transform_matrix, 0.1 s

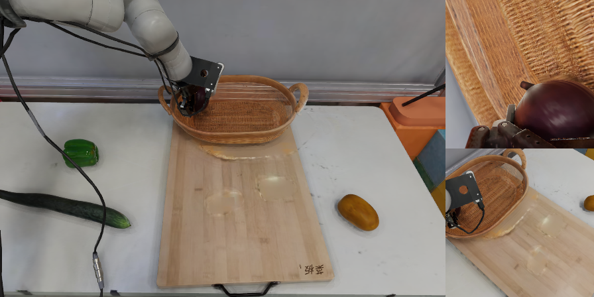R 744 136 63, 50 1 -86, -86 -2 -50, 85. Camera 97 -188 629, 63 24 -74, 36 -93 1
matrix: 0.020 -0.863 0.504 0.744 -1.000 -0.017 0.010 0.136 0.000 -0.504 -0.863 0.063; gripper: 0.085

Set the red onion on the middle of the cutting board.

matrix: 0.012 -0.866 0.500 0.742 -1.000 -0.007 0.011 0.137 -0.006 -0.500 -0.866 0.071; gripper: 0.045
